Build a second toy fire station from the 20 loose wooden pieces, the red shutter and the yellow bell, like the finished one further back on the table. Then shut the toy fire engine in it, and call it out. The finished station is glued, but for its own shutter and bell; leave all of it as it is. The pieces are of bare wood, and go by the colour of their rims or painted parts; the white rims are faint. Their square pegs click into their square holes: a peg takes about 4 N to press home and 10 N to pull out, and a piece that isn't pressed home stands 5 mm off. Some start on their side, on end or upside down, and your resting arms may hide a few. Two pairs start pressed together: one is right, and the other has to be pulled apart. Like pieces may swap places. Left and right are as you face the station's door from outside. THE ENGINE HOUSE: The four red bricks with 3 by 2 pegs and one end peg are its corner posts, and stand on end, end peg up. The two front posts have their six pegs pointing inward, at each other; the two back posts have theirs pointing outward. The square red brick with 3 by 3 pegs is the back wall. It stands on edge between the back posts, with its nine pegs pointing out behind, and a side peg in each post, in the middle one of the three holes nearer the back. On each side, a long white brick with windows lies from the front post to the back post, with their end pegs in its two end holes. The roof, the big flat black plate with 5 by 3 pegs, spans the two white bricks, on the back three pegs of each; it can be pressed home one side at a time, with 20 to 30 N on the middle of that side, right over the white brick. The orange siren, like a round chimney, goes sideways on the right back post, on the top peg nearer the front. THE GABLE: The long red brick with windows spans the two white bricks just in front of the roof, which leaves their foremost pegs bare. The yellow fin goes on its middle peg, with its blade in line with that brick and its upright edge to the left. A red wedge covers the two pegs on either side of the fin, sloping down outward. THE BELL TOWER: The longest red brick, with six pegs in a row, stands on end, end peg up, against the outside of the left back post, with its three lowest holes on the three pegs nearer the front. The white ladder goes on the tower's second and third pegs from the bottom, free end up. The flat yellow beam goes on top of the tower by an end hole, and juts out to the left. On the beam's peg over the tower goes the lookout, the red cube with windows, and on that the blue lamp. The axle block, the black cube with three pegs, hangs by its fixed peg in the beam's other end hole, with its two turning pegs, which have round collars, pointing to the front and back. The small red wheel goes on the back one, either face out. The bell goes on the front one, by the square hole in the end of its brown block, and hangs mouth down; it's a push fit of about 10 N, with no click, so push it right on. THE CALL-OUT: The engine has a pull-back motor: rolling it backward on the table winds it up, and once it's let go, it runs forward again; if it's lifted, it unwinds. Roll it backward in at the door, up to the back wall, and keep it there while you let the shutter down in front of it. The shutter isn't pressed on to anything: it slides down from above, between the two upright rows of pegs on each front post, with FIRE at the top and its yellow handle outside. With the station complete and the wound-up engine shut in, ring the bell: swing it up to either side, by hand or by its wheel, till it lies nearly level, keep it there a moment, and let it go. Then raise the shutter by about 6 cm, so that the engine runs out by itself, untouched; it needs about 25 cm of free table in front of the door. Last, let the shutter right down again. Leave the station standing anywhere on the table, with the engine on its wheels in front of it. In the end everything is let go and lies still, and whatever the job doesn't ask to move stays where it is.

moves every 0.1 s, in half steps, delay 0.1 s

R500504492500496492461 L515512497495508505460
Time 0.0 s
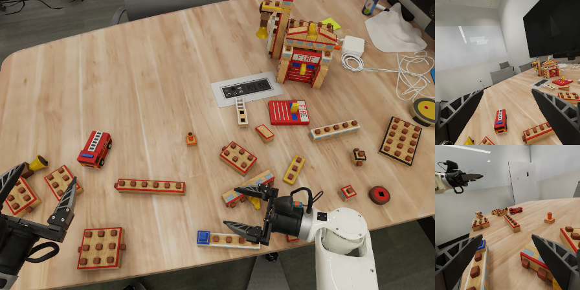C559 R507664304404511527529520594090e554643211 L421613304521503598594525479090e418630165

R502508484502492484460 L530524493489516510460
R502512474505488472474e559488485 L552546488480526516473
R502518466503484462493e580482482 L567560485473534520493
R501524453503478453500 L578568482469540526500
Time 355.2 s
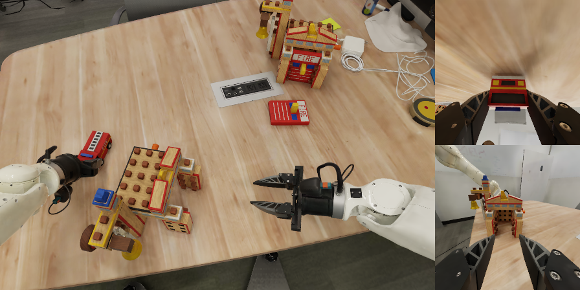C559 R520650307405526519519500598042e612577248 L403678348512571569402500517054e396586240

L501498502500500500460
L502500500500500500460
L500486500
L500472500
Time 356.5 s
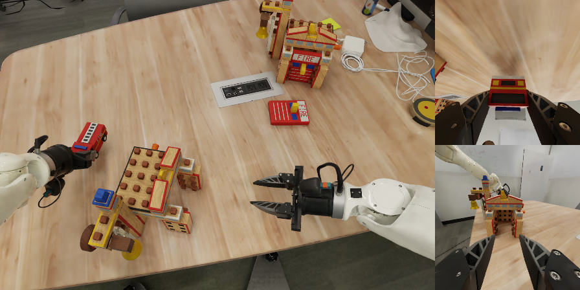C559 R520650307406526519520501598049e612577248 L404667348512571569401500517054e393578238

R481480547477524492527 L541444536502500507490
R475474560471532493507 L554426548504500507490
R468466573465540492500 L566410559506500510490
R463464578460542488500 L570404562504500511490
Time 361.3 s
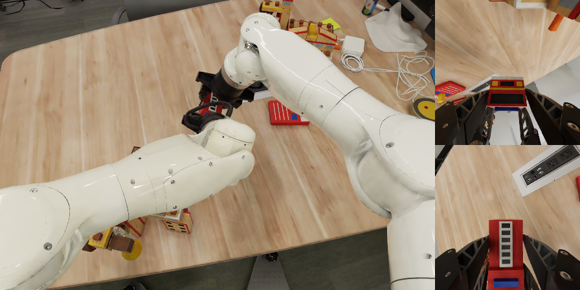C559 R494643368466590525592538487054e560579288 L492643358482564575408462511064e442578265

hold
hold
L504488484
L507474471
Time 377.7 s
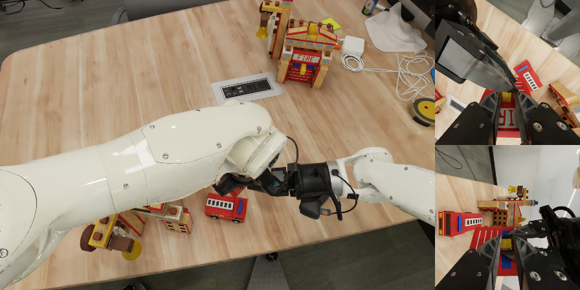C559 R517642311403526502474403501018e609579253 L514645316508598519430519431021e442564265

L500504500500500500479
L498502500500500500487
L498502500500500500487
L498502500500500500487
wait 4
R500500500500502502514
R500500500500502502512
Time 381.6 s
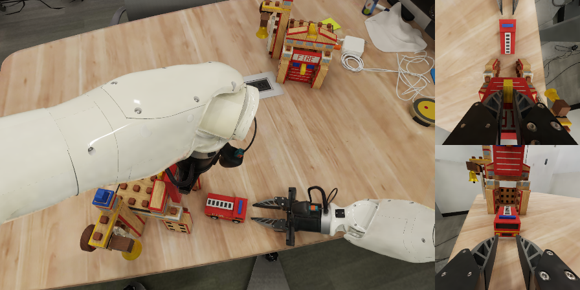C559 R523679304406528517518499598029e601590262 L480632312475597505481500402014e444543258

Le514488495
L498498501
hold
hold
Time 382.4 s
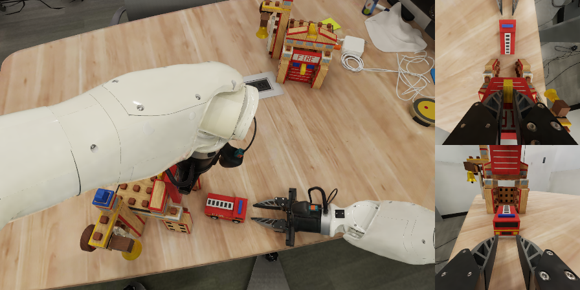C559 R524679304406529518519500598029e601590261 L480632312475597505481500402014e445541258

L498504501
L495508503
L495512503
L493514504
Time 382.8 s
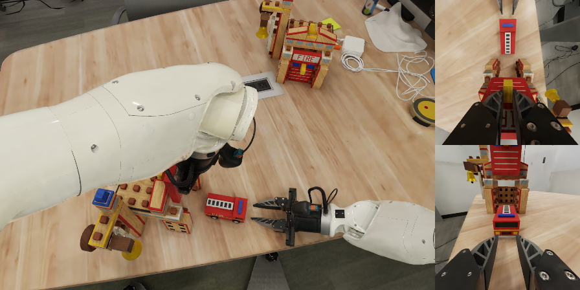C559 R524679304406529518519500598029e601590261 L480633313475597505481500402014e445541258

L495514503e510498500
L497514503e512498501
L495514503
L498518501
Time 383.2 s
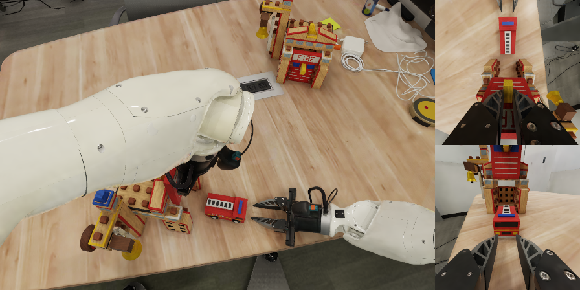C559 R524679304406529518519500598029e601590261 L479636313475597505481500402014e446542258

L500528500
L500532498
L498534500
L498534500
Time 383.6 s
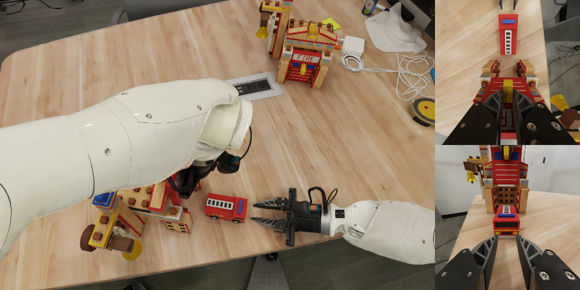C559 R524679304406529518519500598029e601590261 L479641313475597505481500402014e446544259

L498528500
L500522500
L500522502
L498524500
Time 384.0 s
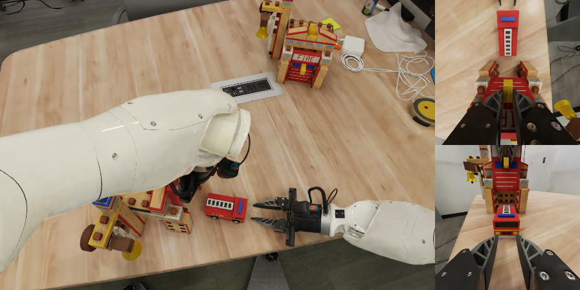C559 R524679304406529518519500598029e601590261 L479646313475597505481500402014e446548261

L498526500
L500526500
L500520500
L500514500
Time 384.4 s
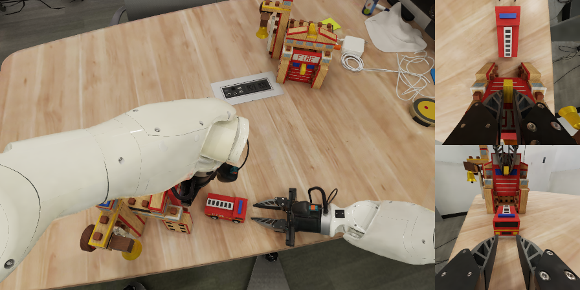C559 R524679304406529518519500598029e601590261 L479651313475597505481500402014e446550262

L500508502
L500504502
hold
hold
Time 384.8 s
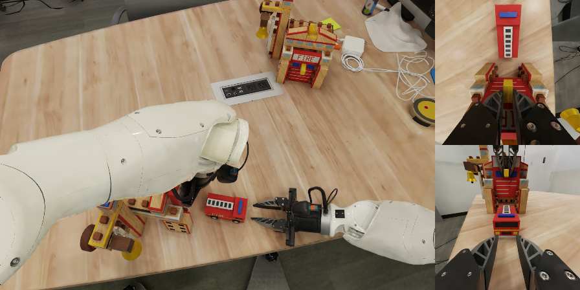C559 R524679304406529518519500598029e601591261 L479652313475597505481500402014e447551262

hold
R487504501
R474510504
R453510505
R445508507
R441502506e486524505
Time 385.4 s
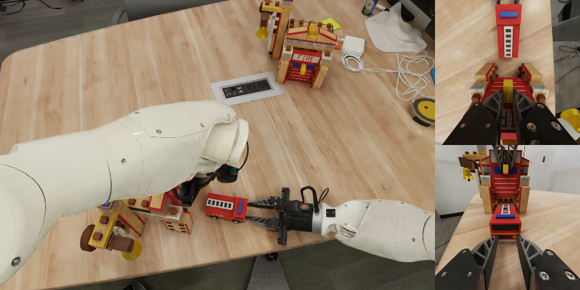C559 R518681306406529518519500598029e599592263 L479652313475597505481500402014e447551262

R441500506e487524501
R440498508
R438496508
R438496508
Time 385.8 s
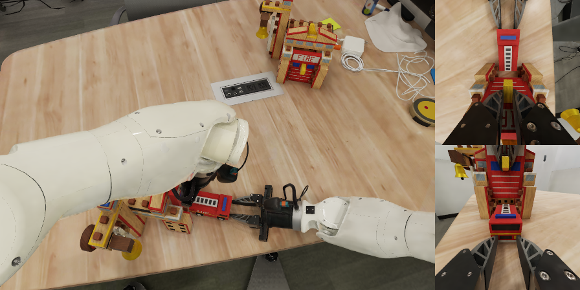C559 R506682308406529518519500598029e595596265 L479652313475597505481500402014e447551262

R438496510
R438496510e477522509
R440496510e478522507 Le509494498
R442496511 Le511492498
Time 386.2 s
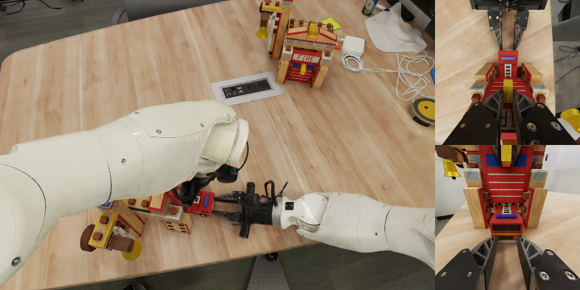C559 R495682310406529518519500598029e591599268 L479652313475597505481500402014e447551262

R440496508
R440498508
R440496510
R444496511
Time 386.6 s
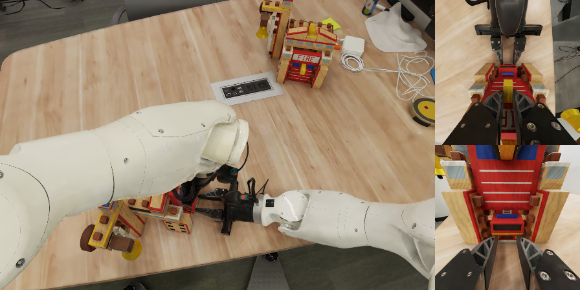C559 R483682312406529518519501598029e585602271 L479652313475597505481500402014e448551262

R450496511
R461496509
R470496507
R480498506e492512498
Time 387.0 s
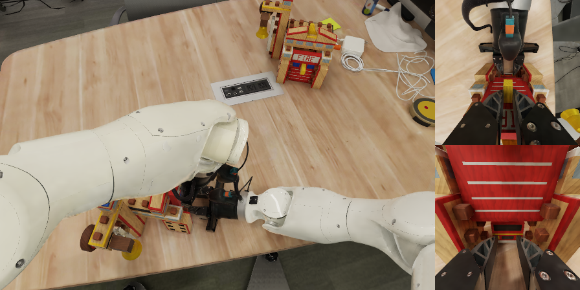C559 R474682313406529518519501598029e580604273 L479652313475597505481500402014e448550262

R487498503e497510497
R494498499 L500518498
R496498499 L500534498
L499536498
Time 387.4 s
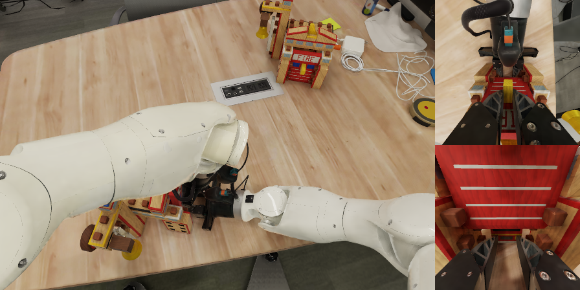C559 R472681314406529518519500598029e579605273 L479654313475597505481500402014e448551262

L498528500
R503498497 L500516500
R509498496 L500506500
R519500496
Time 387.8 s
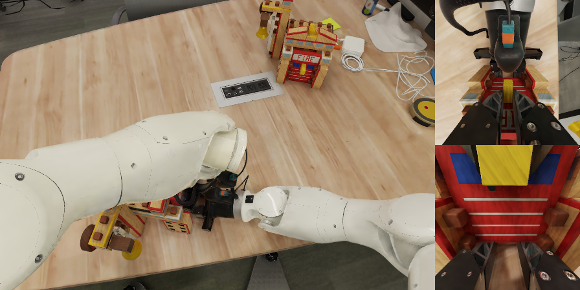C559 R473681314406529518519500598029e579605273 L479658313475597505481500402014e448554263

R524502495
R529502492
R531502491
R546504488 L500516498
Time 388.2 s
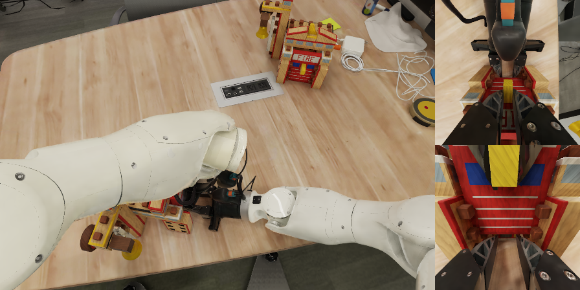C559 R477681313406528518519500598029e583604271 L479658313475597505481500402014e448555263

R559504485 L500530498
R565504485 L499538498
R561502486 L498536500
R550504487e528498476 L500526500
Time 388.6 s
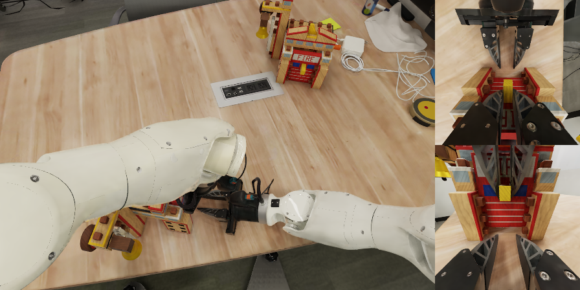C559 R489681311406528518519500598029e589602268 L479664313475597505481500402014e449558264

R542504489e524500477 L500520500
R520500494 L500512502
R506498499 L500508500
R499498498
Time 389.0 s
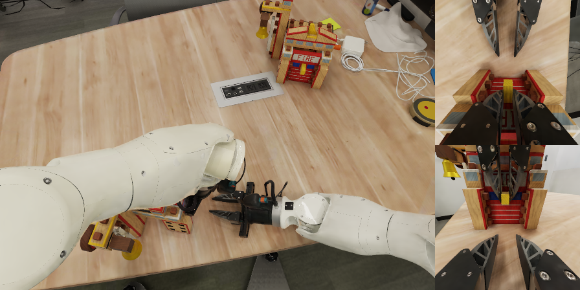C559 R496681310406529518519500598029e593601265 L479667313475597505481500402014e449561264

hold
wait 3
L500502500500500502514
L500502500500500502508
L499502498500500500505
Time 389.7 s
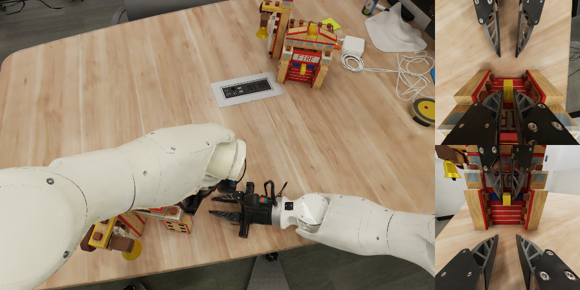C559 R495681310406529518519500598029e593601265 L479667313475597505481500402019e450561264

hold
hold
hold
hold
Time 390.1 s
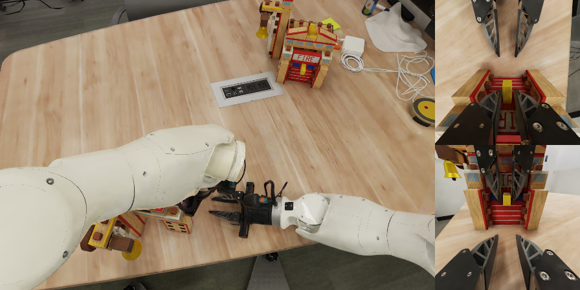C559 R495681310406529518519500598029e593601265 L479668313475597505481500402021e449561264

L504486501
L508474500
L513454497
L514442491
R496484501499500496513 L505428472498500489500
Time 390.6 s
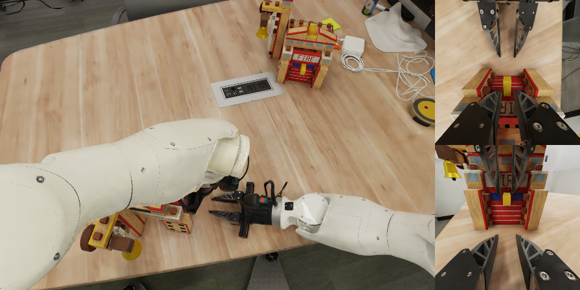C559 R495681310406529518519500598029e593600265 L481661313474597505482500402021e448556263

R491466502498500489513 L491422453497500479500
R482434506498500483508 L477416433497500468500
R478414507497500479500 L471416413496502464500
R475414509500498484500 L467414406495502462540
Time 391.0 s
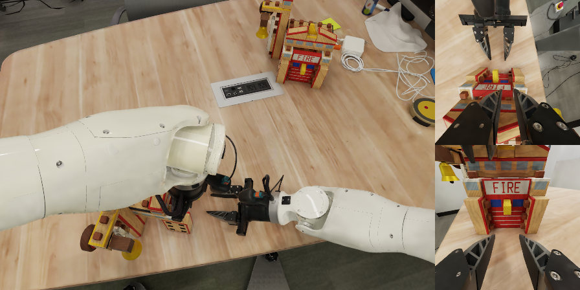C559 R494674309410540517519501598042e597594264 L478645302491600502482501402021e431544256

R480428507499498485500 L469414406493502461540
R486452505498500489500 L453426411493502459537
R488462505501500494500 L438438413496502458517
R496484501 L411468423495500460506e369560358
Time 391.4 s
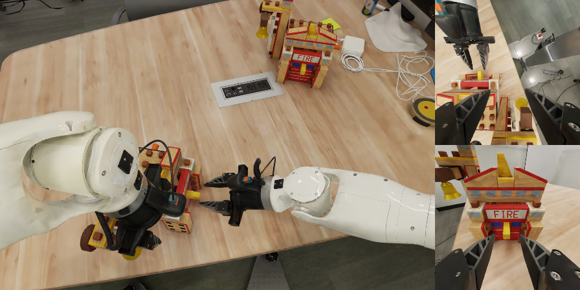C559 R491662310414549516519500598042e600587263 L470629283520598498481502402068e403541235

R497492503e503506495 L396490434493498461500e389588354
Re501508494 L388510461491498459500
L386518485494498457500
L391528519492496463500
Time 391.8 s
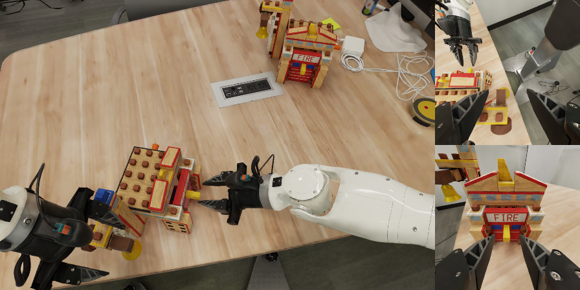C559 R490660311415549516519500598042e601587263 L449626272548588493479503402071e383554210

L402532542493496468500
L422528543494496474500
L434526536494496480500
L455520524496498489500
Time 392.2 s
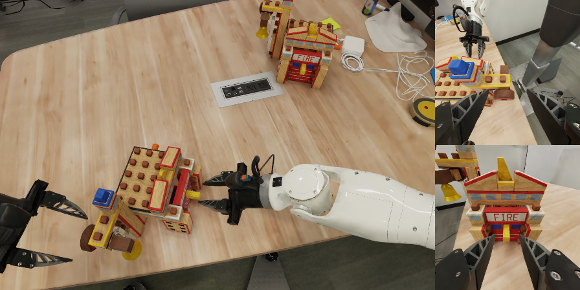C559 R490661311415550516519500598042e601587263 L432631279566574490481504402071e381561209

L469514517498498493500
L488506507
L495504503
hold
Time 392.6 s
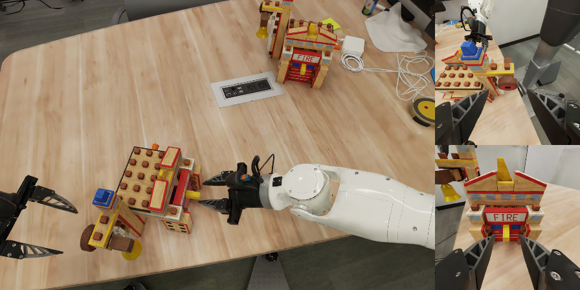C559 R490660311415550516519500598042e601587263 L426633282570571490482504402071e382562213

hold
L513516497502500499500
L528530494504500499500
L533536489
L533536489500500498500
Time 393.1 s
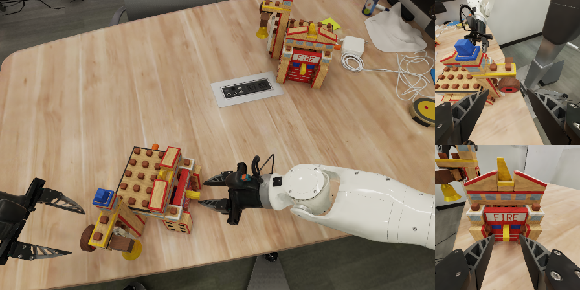C559 R490661311415550516519500598042e601587263 L430636282570571492482506402071e381563213

L527530492
L520522493
L512514495
L507510496
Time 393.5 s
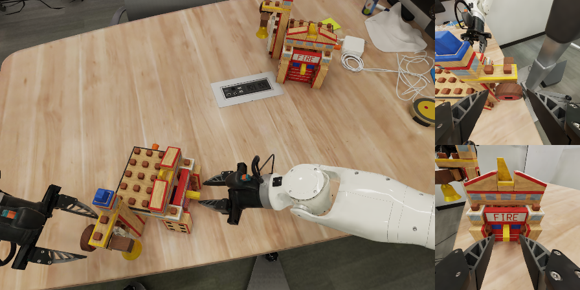C559 R490661311415550516519500598042e601587263 L434641281571570492482507402071e381564213

L505506497500500502460
L503504497500500502460
L500502498500500500460
L500500498500500500460
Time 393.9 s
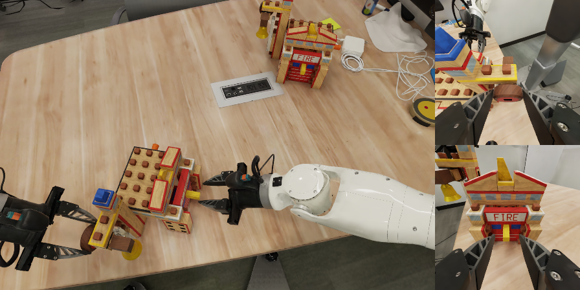C559 R490661311415550516519500598042e601587263 L435642281570571492482506402051e381564213

L500502498500500500460
L500502498500500500460
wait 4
L500500500511500498490
L500500500521500497490
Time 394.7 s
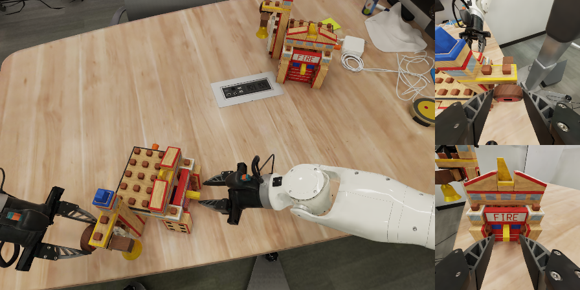C559 R490661311415550516519500598042e601587263 L435642281570571493482508402051e381565212

L500500500537500492490
L500498500552500490490
L500498498561498488490
L502498499565498485490
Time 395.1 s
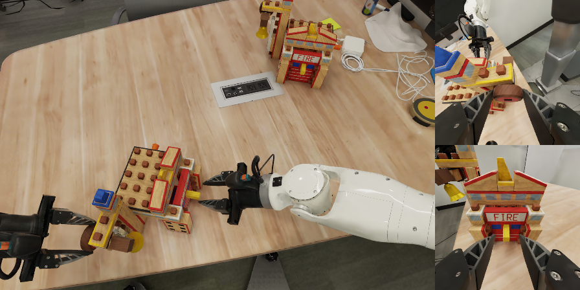C559 R490661311415550516519500598042e601587263 L435642281574566515483540410051e379569199

L502496499567500485490
L500496498569500486490
L500498498570498484490
L500498498570498484490
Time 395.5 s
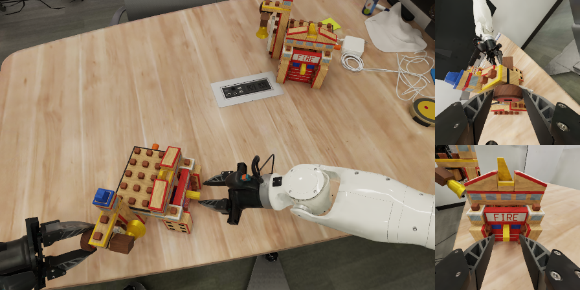C559 R490661311415550516519500598042e601587263 L435641282579544542488579440051e379575186

L499498496572500484490
L497498495576502485490
L500498492569504486490e497522555
L501498488561504488490e499530557
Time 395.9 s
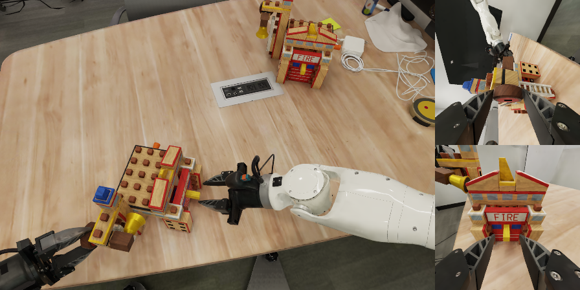C559 R490661311415550516519500598042e601587263 L435641283581517556495597477051e379577188

L502502490539504491490
L500504498520502494490
L499500504511500498490
hold
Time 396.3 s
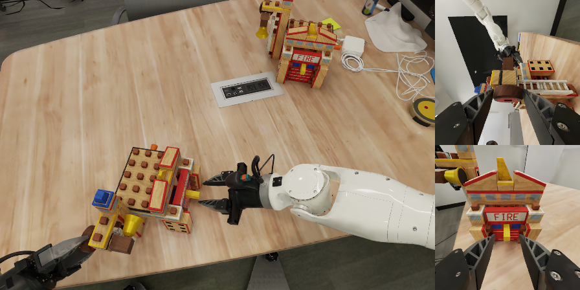C559 R490661311415550516519500598042e601587263 L435641281583498556501600502051e379581196

hold
hold
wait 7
L498498500500500500517
L500500500500500500517
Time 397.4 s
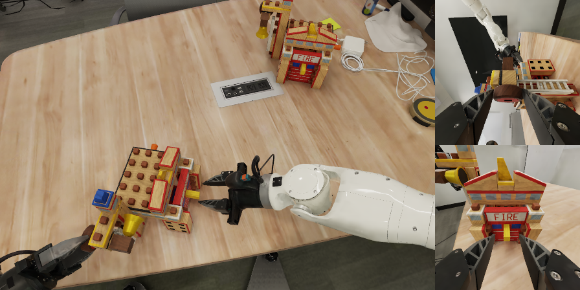C559 R490661311415550516519500598042e601587263 L435641281583498556500600503052e379581197

L500500500500500500515
hold
hold
hold
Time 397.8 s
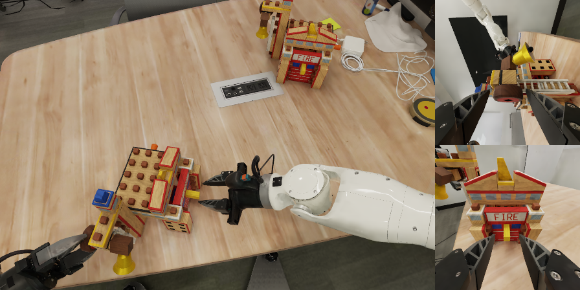C559 R490661311415550516519500598042e601587263 L435641281583498556500600504067e379581197

hold
L490500491
L479500485
L462502477
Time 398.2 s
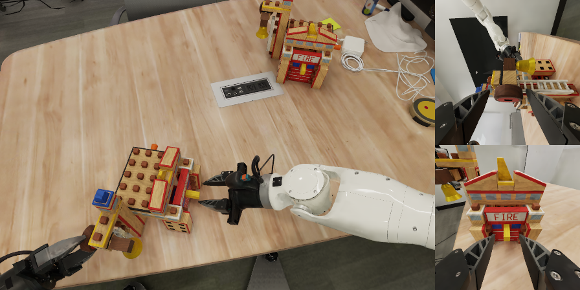C559 R490661311415550516519500598042e601587263 L434641280583498556501600503067e379581196

L454502470
L460504478
L473504485
L487502493
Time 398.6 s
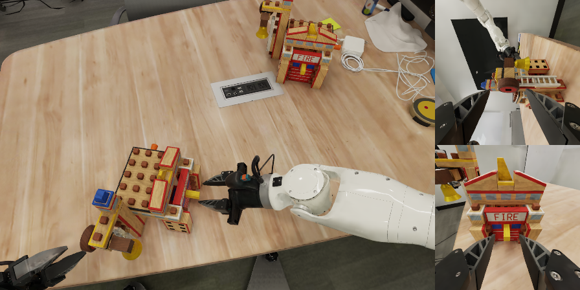C559 R490661311415550516519500598042e601587263 L427641276583497556501600504067e379580193

L495502497
hold
hold
R483510504
R465522508500496500500
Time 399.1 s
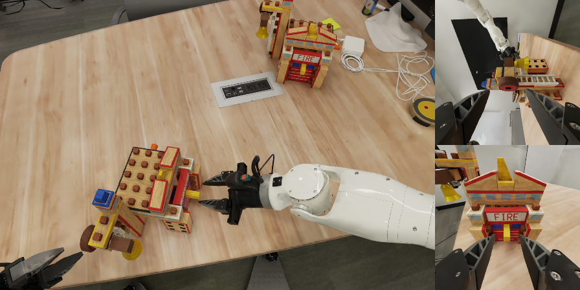C559 R490661311415550516519500598042e600588263 L426641275582498556500600504067e379580192

R457524506
R461524507
R468520503
R475514500
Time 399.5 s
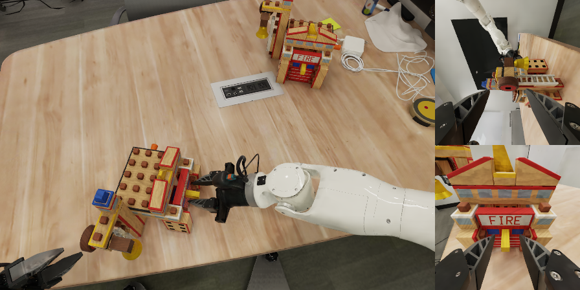C559 R482665313415550515517500599042e594591268 L426641275582498556500600503067e379580192

R485508503
R489506502
R496502501500500502460
R499500498500500502460
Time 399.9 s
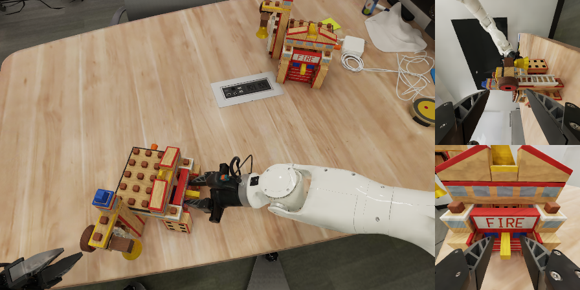C559 R480667313414550515517500599035e592593270 L426641275582498556500600503067e379580192

R499500498500500500473
R498500500500500500487
R498500500500500500487
R500500500500500500487
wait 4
R500490500
R500478500
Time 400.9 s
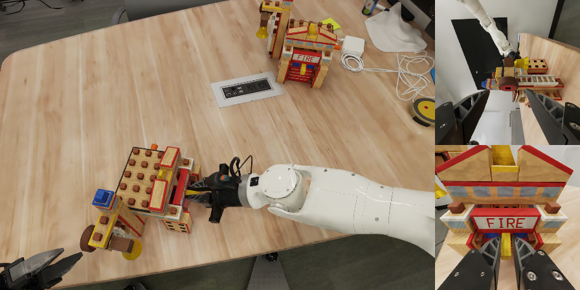C559 R479667313414549515517500599014e592593270 L426641275583498556500600503067e379580192

R500458500
R499444504
R499440504
R497440503
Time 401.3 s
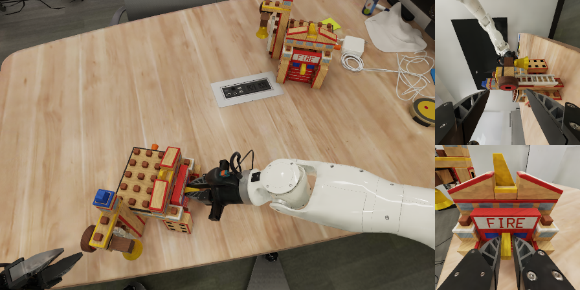C559 R480660313415550515517501599014e594590269 L426641275583498556500600503067e379580192

R498452501
R497464503
R500482502
R500490502
